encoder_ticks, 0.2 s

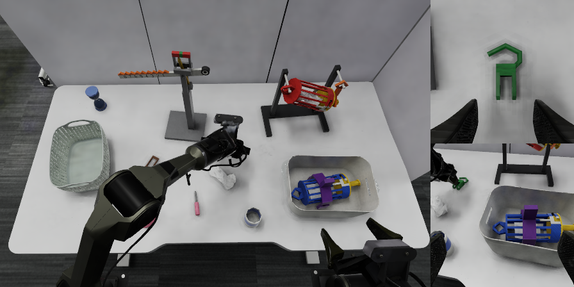R joints 3 -1 -25 8 59 -9, 112 -271 235, 86 19 -47, 21 -98 -2, 100. L joints -45 127 -94 22 40 -41, 402 -27 59, 42 -11 -90, -27 -96 -1, 48. Camera -1 11 857, 46 0 -89, -1 -100 0
2087,2036,1767,2143,2723,1950,100,1541,3488,982,2293,2497,1586,48

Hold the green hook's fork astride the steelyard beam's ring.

2087,2036,1767,2143,2723,1950,100,1546,3520,966,2291,2485,1588,48
